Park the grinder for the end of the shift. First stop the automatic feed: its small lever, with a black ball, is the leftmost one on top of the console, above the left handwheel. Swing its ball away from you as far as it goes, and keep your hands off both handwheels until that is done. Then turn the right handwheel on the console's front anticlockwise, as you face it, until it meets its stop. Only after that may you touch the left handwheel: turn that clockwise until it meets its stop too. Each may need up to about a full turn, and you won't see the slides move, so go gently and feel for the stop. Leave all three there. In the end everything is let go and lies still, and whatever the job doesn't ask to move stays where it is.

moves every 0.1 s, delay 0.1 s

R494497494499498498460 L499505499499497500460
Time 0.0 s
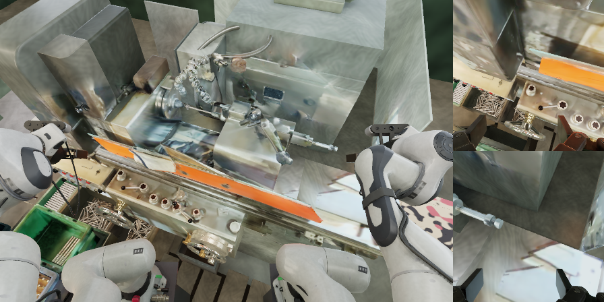C555 R615694375498588547600501503087e565636235 L361691379498587549600503498088e418635240

R488494489499495495460 L499510498498494499460
R478489479498491491460 L497518496497488499460
R470483470498488487471 L495524495496484499460
R474483470499490488485 L494520496496486501460
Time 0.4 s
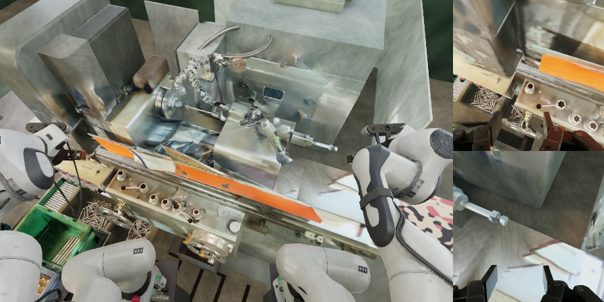C555 R612694374498590544600498508053e564637234 L361694379498588547600500503051e418634240

R473482465500489487500 L493522495495485501460
R472484462500488486500 L492523495495483501472
R473486463499489486500 L492522495495484501487
R471485462499488485500 L491524494495483501500
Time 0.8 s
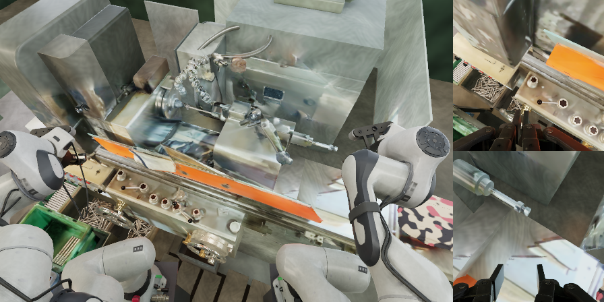C555 R604689367502591542597488519044e561644227 L361701377494590543598499518005e422633243

R470485461499487484500 L491526493495482501500
R473486464500488485500 L491524494495483502500
R470486464500487485500 L490525493494482502500
R468487464500486484500 L490526493494481502497
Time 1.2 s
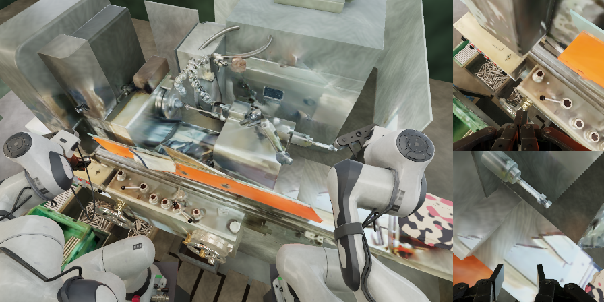C555 R595684358509592539592478531044e558653220 L360708376489592537594498533003e426630248

R471489468500487485500 L490524494494483502497
R468491469500487484500 L489526493494482502497
R467494470499486483500 L489527493494481502500
R471497474499488485500 L490523494495484502500
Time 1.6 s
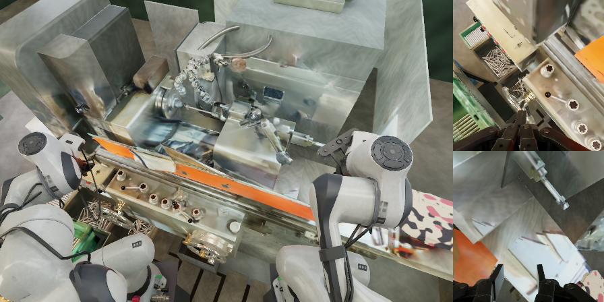C555 R584680350516591538584467544044e558662215 L359716374485594529587499549000e428628254

R468499476499487485500 L490525494494483502500
R465501477499486485500 L490527493494482501500
R469502480500487487500 L490523494495484502500
R465502480499486487500 L489525494495483502500
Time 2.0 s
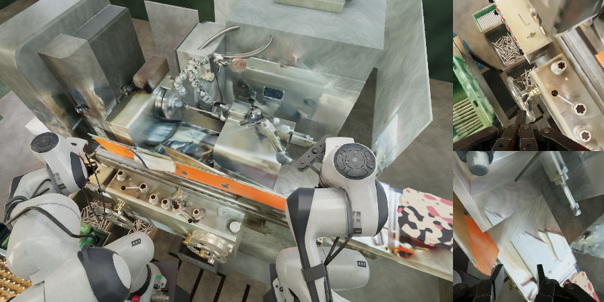C555 R574679345525590537572458555044e562668212 L358724372482596521577501564000e429625261

R461503479499485487500e526520494 L489526494494482501500
R465504481499487489500e525516495 L490523494495484501500
R462503480499486489500 L490524495494484501500
R459502479498485489500 L489526495494482501500
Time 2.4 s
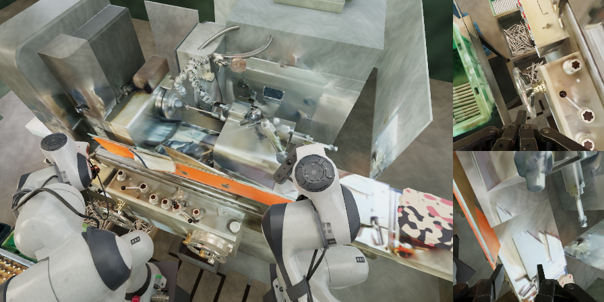C555 R564679341532587538557450565044e568670211 L357732370481597512565503576000e428622268

R465500480499488490500 L489521497495485502500
R463499479498487489500 L489522498494484501500
R461498479497486487500e518493505 L489524499494483500500
R465498482497488489500e517490507 L489520500495485500500
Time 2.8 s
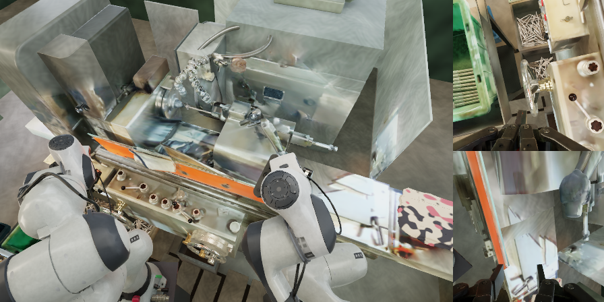C555 R553680337537583541542446573044e573671211 L357740368481598504552507585000e426620276

R461501482496487488500 L490522502495487498500
R457505482494485488500 L490524503496487496500
R462505485494488489500 L491520504497490497500
R462511485493487488500 L493522507498492493500
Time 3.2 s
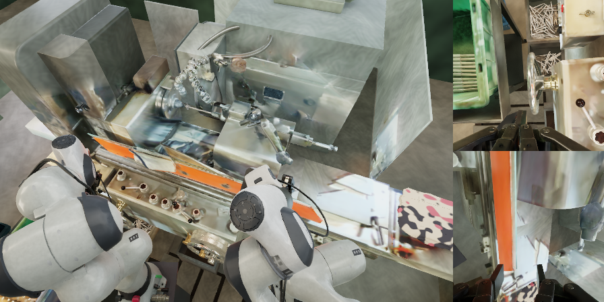C555 R543680333542579545525442578044e578669213 L356747367484599497540509591000e421618284

R461516485493487487500 L496524511499493489500
R467515486494489489500 L497520511500494489500
R466520486494488488500 L498521513501496485500
R465523485494487487500 L500522515502497482500
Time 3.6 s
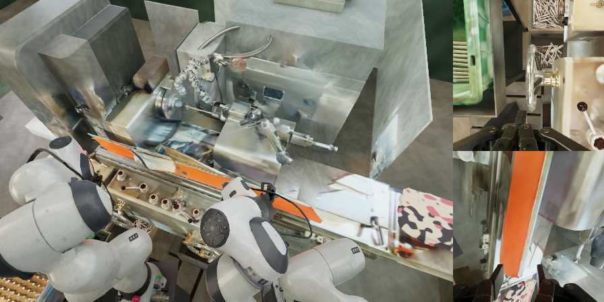C555 R533685330547575547508443582044e579665215 L356754368493600494535508594000e414618292

R468522487494488489500 L501519514502498484500
R466524487494487488500 L502521514502499482500
R464526488494485488500 L505522515502499481500
R467524490494487489500 L505519514502500483500
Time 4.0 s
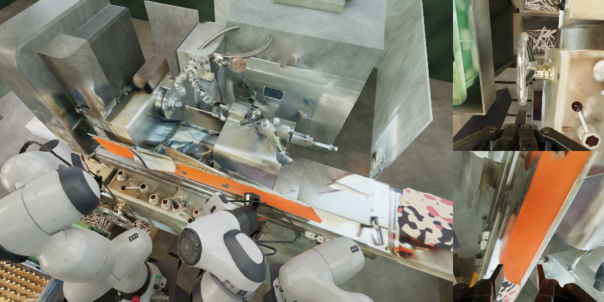C555 R524691327551570550491447584044e578661217 L356760370509599496533501594000e406619300

R465527489494486489500 L505520515502500482500
R463529488494486488500 L506521516503499481500
R467525488494488489500 L505518515503499483500
R467528487494487488500 L504519514504498483500
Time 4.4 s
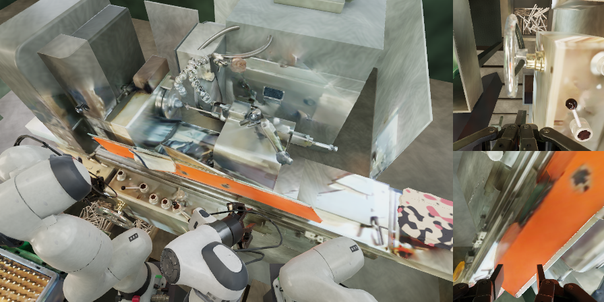C555 R516699324553565554474452584044e576656219 L359767373526596498531494595000e398621308

R466531487493486487500 L505519514506498482500
R470528489494488489500 L504515512506498484500
R473532490494488489500 L505515510508496485500
R474536491493488488500 L507515510510494485500
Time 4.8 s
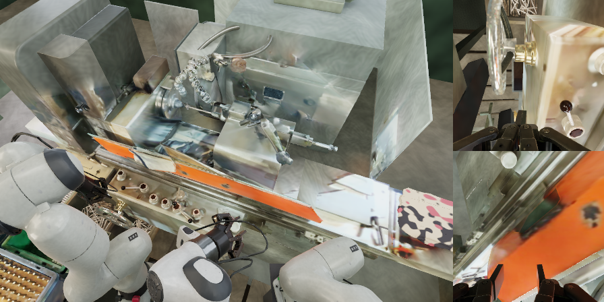C555 R507707321553560559457459581044e573651222 L361773375541591502528485595000e390625314

R479532493494489489500 L507511509509495487500
R480536493494489488500 L508511508510494488500
R481538493494488487500 L509511510511493488500
R483534495494490488500 L508508510511494489500
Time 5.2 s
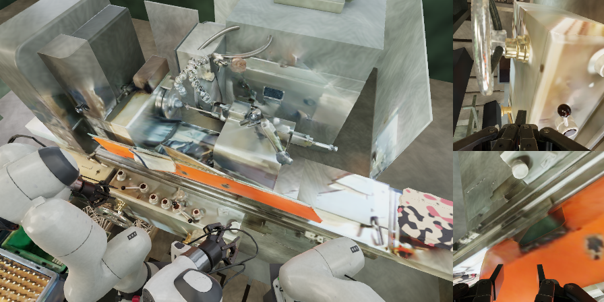C555 R502718318553557563443469576044e569647225 L363778376551585512519475595000e384628317

R484537494495489487500e472485512 L509508511510495490500
R483539494494488486500 L509507514510495490500
R485535495495489488500 L508505516509495492500
R484536496495488487500 L507503520507496493500
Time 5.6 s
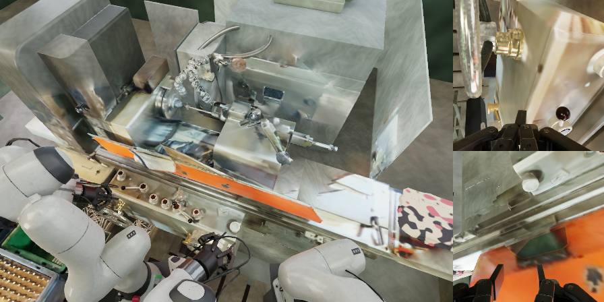C555 R498730316552553567431480569044e563645226 L366781378558579522511466593000e380630319

R483536497496487486500 L507501523506497495500
R484532498496488487500 L506499523505498496500
R484534498496487486500 L505497525505499497500
R483536497496487485500 L504497526504499497500
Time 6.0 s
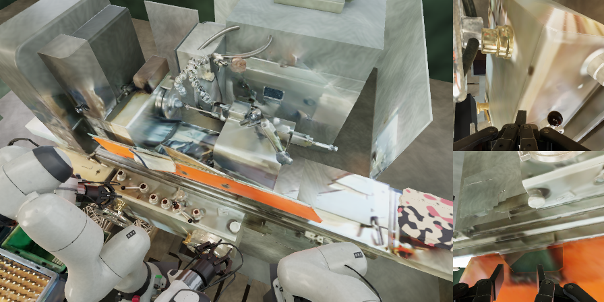C555 R495741313550550571421491561044e556645227 L368783382560576526507462592000e378632321

R484531498497488487500 L503497524503499498500
R484534497497487486500 L503497525503499498500
R483536497497486485500 L504497526
R485532499497488487500 L504498524
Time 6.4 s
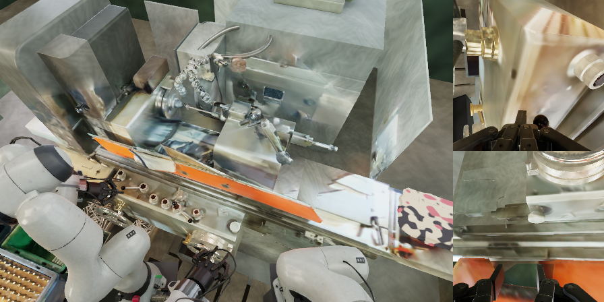C555 R492753311547547575414504551044e548647227 L369783387561575528508460591000e377634323

R486534500498487486500 L505498525
R487536502498486485500 L505498526
R488531504500487487500 L505498524
R489534506501486486500 L506498524
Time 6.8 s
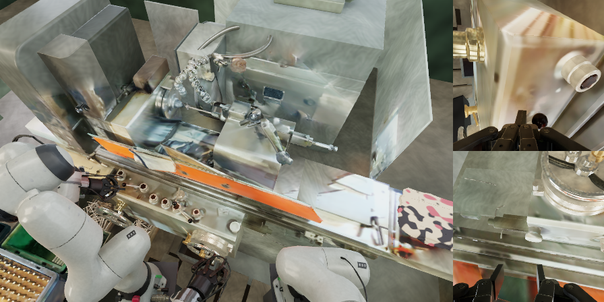C555 R490765308544546577410518540044e542650227 L370783392561574528508459591000e377635324

R488537507501484485500 L507498525
R489534508502485487500 L506499522
R489537508502485486500 L507499523
R489540508502484485500 L506499523
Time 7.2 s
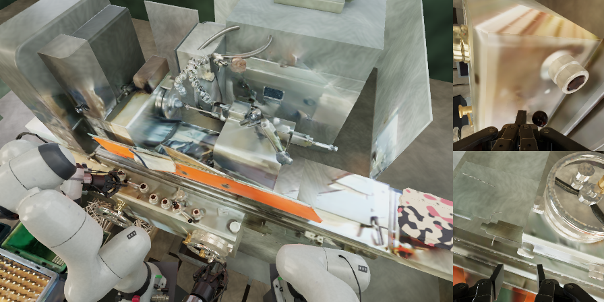C555 R489776306539544581409531527044e537656224 L372782396562574528508459591000e377636326

R489535508501486487500 L505499521
R489539508501485486500 L505499520
R489540507501485486500 L504499519
R490537506501486487500 L504499518
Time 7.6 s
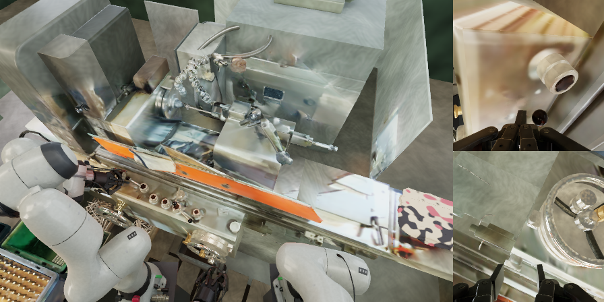C555 R489787305533542584411542514044e534664221 L373782400562573528508459591000e377636327

R491534506501487488500 L503499516
R491530507501488490500 L502499515
R491526507501490491500 L501500513
R491523507500491492500 L501500512
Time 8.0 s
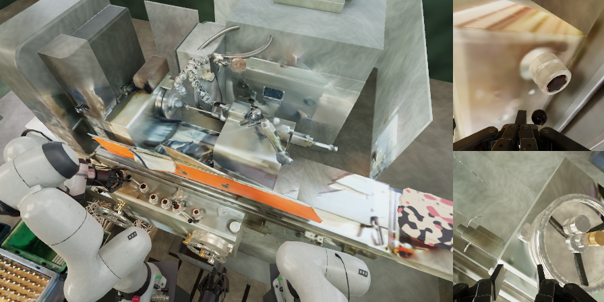C555 R488797304528540587414552504044e532671218 L374782402562573528508459591000e377636328

R491519507501493493500 L501499513
R492516508501494494500 L501499513
R492514508501494495500 L501499513
R492514507500494495500 L501499513
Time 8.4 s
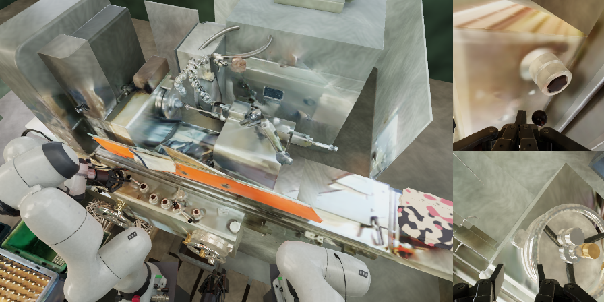C555 R488801304526540588417556499044e531675217 L374782402562573528508459591000e377637328

R493514507500494495500 L501499513
R494514507501495495500 L501499513
R494512507501496496500 L502498513
R494509508501496497500 L502498512
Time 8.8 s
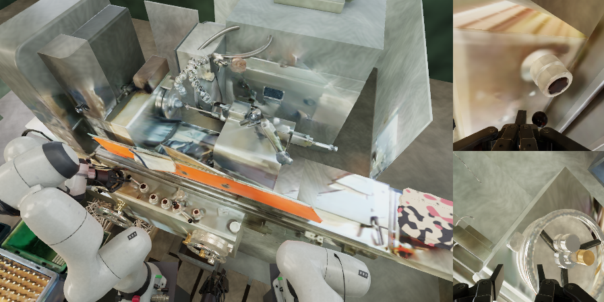C555 R488804303524540588419559495044e530676217 L374782402562574528507460591000e377637328

R493507508501497498500 L502497512
R494505508502497498500 L502497512
R494504508502497498500 L502497512
R494504508502497498500 L502497512
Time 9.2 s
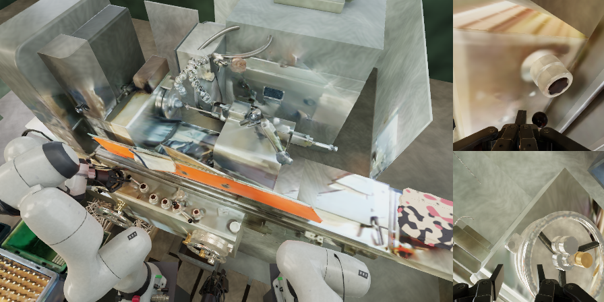C555 R487805303523540589420559494044e530677217 L374782402562574528507460591000e377637328

R495504507 L502497512
R497504505 L502497512
R498503503 L502497512
L502497512
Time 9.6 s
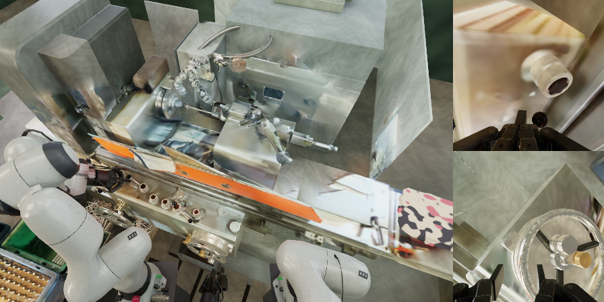C555 R486806305522538590421561494044e529679217 L374782402562574528507460591000e377637328

L502497512
R500498498 L502497512
R501498498 L502497512
R501498499 L502497512
R501498499 L502497512
R503500501499502503500 L500495507501499500540
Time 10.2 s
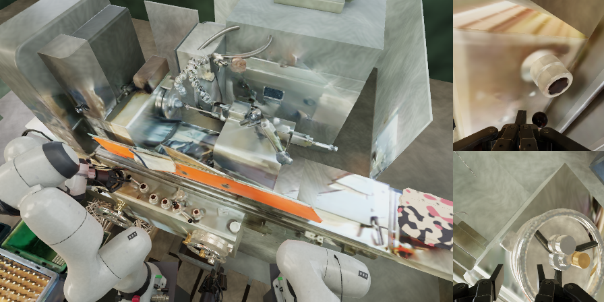C555 R486807305522538590421561493044e528680217 L374782402562574528507460591000e377637328

R505503503498503505500 L497493503501499500540
R509508508497504510500 L492489494500499500540
R513511512496506515500 L487483491501500501535
R517514517495508517500 L476480486500502502522
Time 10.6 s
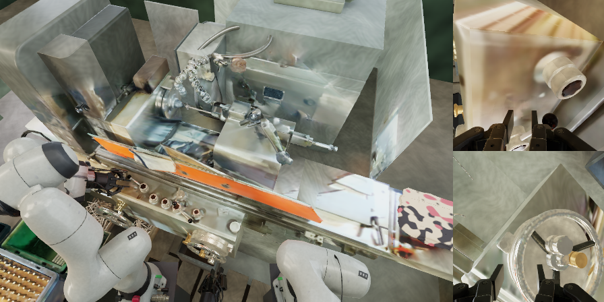C555 R485808306520540589419558493044e528680217 L373784398561574527505462592032e377637328

R519516519495509519500 L468477481498504503510
R515512515496508515500 L473479481498505502500
R512510514498507513500 L470486472494507502500
R510509514498506512500 L467493467492508503500
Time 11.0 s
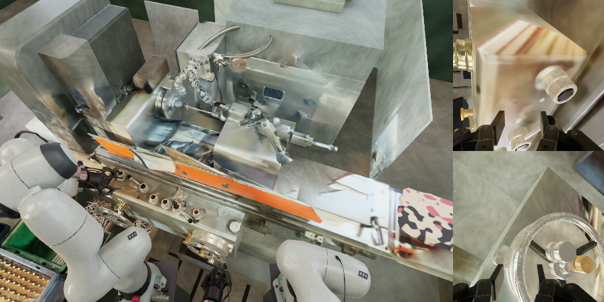C555 R489812310519547587411545495044e528681217 L365781397559576526508462592048e377636327

R509509514498506511500 L465497465490508503500
R508508516499505509500 L461502467489508503500
R507506517499504508500 L458508468488508503500
R506505516499504507500 L459512470488508503500
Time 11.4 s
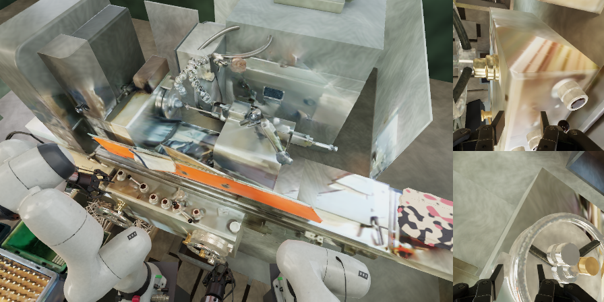C555 R490814313517549585408539496044e528682216 L355780391556581517515470594048e375636326

R506504516499504506500 L459520472489507502500
R505503516500504505500 L460525474489507502500
R505502515500504504500 L462527476489507502500
R504502513500503504500 L462531478488506501500
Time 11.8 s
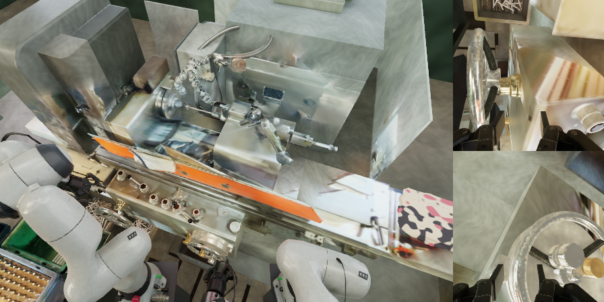C555 R491815316517550585407537497044e527684217 L343785386553584508521478595048e371641329

R503501512500503504500 L462532479488506501500
R503501511500503504500 L463532480489506501500
R504500509500503504500 L465531480489506502500
R503500508500502504500 L470527481490505501500
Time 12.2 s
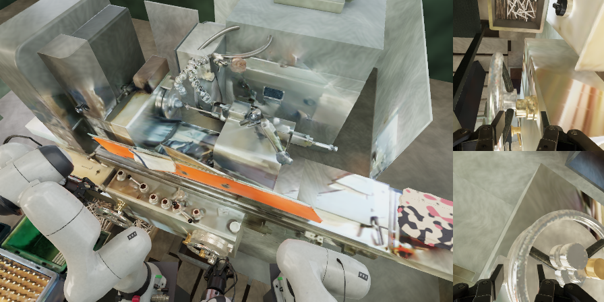C555 R491816318517550585407537497044e526685217 L333795384552586500524485596048e365650334

R503499507500502504500 L474521482490505501500
R503499506500502504500 L478516482491505501500
R504499506500503504500 L481510483492504501500
R503499506500503504500 L484507483493504501500
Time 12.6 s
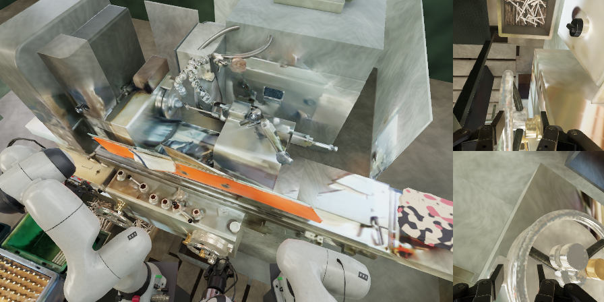C555 R491816318517550585407537497044e526685217 L326802383550586495527490596048e361658338

R503498505500502503500 L486505482493504500500
R501498504 L487504482493504500500
R500498502 L488504482493503500500
L488505482493503501500
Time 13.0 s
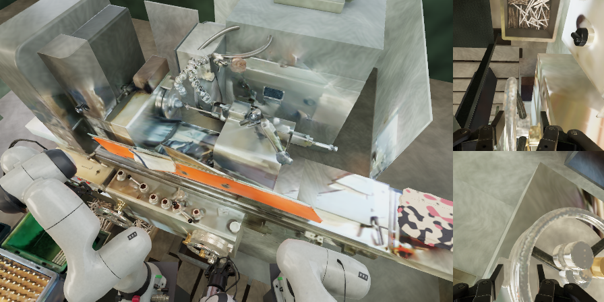C555 R492816320518551584406534499044e526685217 L323805383549587493528492596048e360661339

L488505482493503501500
R499499498 L490503482494504500500
L492500483494503500500
L494498483494503500500
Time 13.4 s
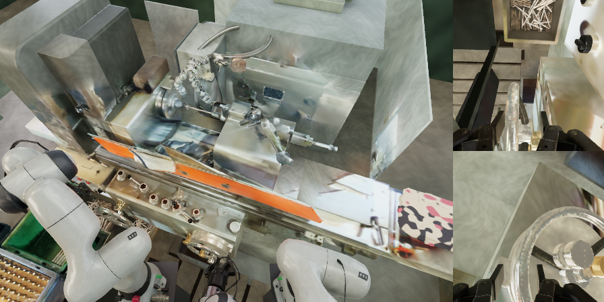C555 R492816320518551584406534499044e526685217 L322807383549587492528493596048e359663340

L495497482494503500500
L495497482495503500500
L495497482495503500500
L496497486496502500500
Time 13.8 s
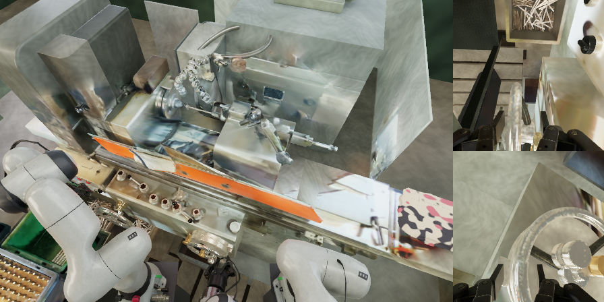C555 R491816319517551584406534499044e526685216 L321807381549587490529495596048e359664340

L498497491497502500500
L500498496
hold
hold
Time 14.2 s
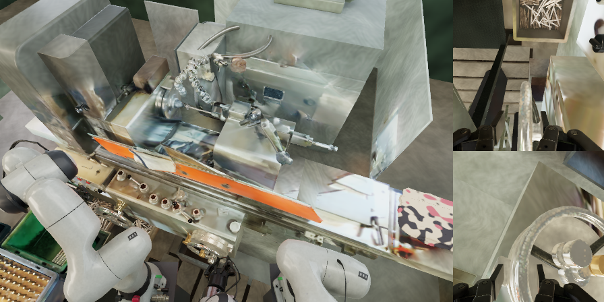C555 R491816320517551584406534499044e526686216 L320806378548586486531498595048e359664340

hold
hold
hold
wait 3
R500500500500500500473
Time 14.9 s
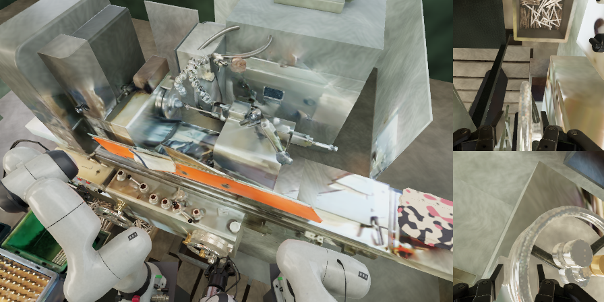C555 R492816320517551584406534499044e526686216 L320806378548586486531498595048e359664340

R500500500500500500473
R500500500500500500473
R500500500500500500488
R503499500
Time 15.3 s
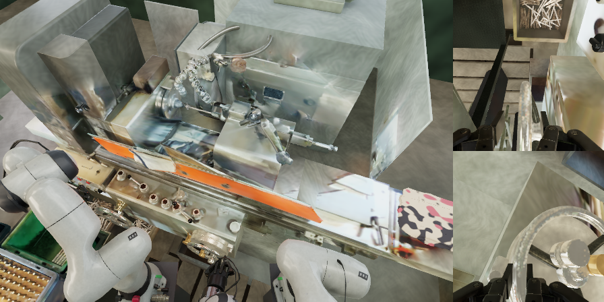C555 R491816320517551584406533499020e526686216 L320806378548586486531498595048e359664340

R503499500
R503499500
R503499500
R503499500
R503499500
R503499500
R502496501501500497500
R500492501502499495500
R499488501502499493500
R497485501503498491500
R496482501503498491500
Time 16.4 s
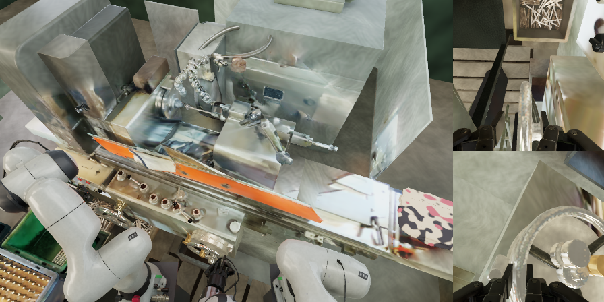C555 R491815320518550585407536498020e526686216 L320806378548586486531498595048e359664340

R496483501503499492500
R500500500500500500500
R500500500500500500500
hold
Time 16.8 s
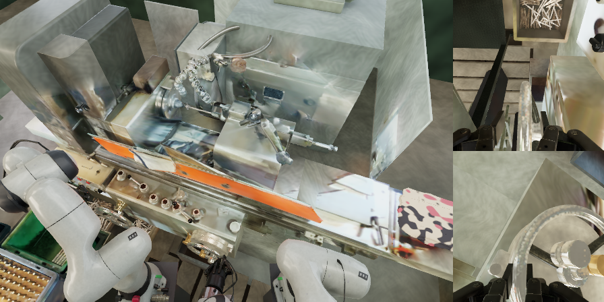C555 R490814320519548585409541498020e526686216 L320806378548586486531498595048e359664340

hold
R498497501501500499500
R496493501501499497500
R496492501501499497500
R494489502502498495500
R493485503503498494500
R492485503503498494500
R491483503502499495500
